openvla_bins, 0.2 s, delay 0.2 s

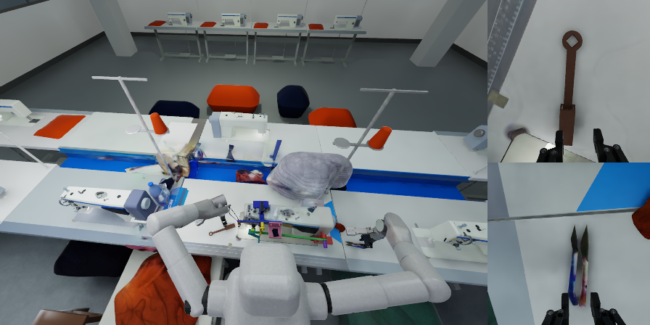R 703 472 1084, 1 64 77, 15 -76 63, 25. L -127 372 1150, 2 65 76, -43 -68 60, 34. Camera 1210, -1 -64 -77

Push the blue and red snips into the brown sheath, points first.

128 128 128 128 128 128 91 128 128 128 128 129 129 126
